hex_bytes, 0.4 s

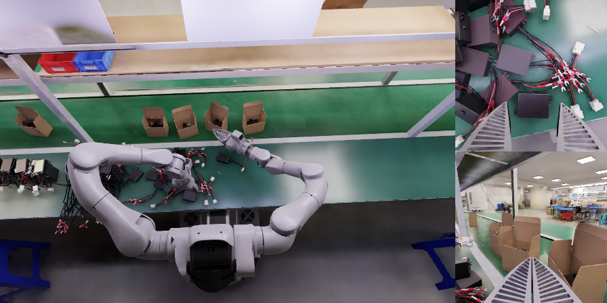R -78 1163 804, -77 16 62, 63 0 78, 0. L -212 1225 476, 1 100 7, 98 0 -21, 80. Camera 1310, 0 87 50, 100 0 0

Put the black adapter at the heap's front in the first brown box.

8008008007FD802806FFF7D380CA00800800800540
